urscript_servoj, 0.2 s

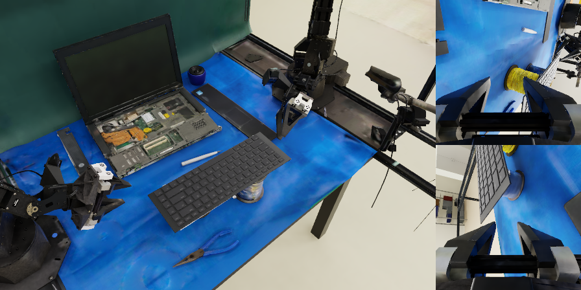R joints 42 -11 80 27 -47 57, -140 -207 84, -32 86 -39, 50 -20 -84, 29. L joints -25 -30 84 -51 -28 -58, -34 219 76, 0 -84 -54, 2 -54 84, 41. Camera -537 343 747, 52 -43 -73, -63 -77 0
servoj([0.7357, -0.1964, 1.3893, 0.4641, -0.8165, 0.9928]) # right
rq_move(137) # right
servoj([-0.4387, -0.5183, 1.4585, -0.8842, -0.4863, -1.0186]) # left
rq_move(90) # left

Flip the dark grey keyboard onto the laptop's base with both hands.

servoj([0.8769, -0.0571, 1.3887, 0.6325, -1.0883, 1.1290]) # right
rq_move(119) # right
servoj([-0.7797, -0.3604, 1.5024, -0.9831, -0.8548, -1.1870]) # left
rq_move(92) # left
